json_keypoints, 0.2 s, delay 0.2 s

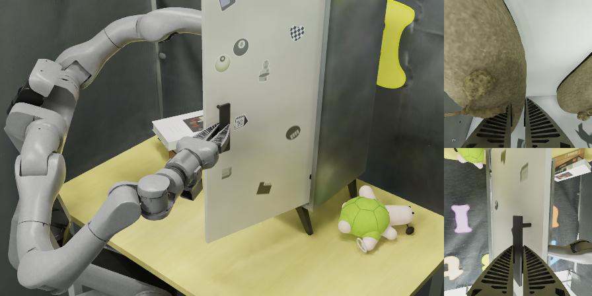R 466 -167 522, 46 89 1, -89 46 -1, 16. L 781 281 386, 54 45 -71, -64 76 -1, 25. Camera 441 -1708 1419, 1 85 -53, 100 -2 0
{"right": {"points": [410.8, -273.8, 521.3, 481.9, -175.4, 522.2, 449.7, -158.8, 522.0]}, "left": {"points": [716.0, 226.9, 470.7, 766.8, 297.7, 385.3, 795.7, 263.4, 385.8]}}

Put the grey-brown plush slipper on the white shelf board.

{"right": {"points": [412.8, -275.2, 519.4, 482.3, -176.2, 519.9, 455.1, -161.9, 519.9]}, "left": {"points": [717.0, 227.8, 464.4, 763.0, 305.1, 379.5, 801.4, 259.4, 379.8]}}
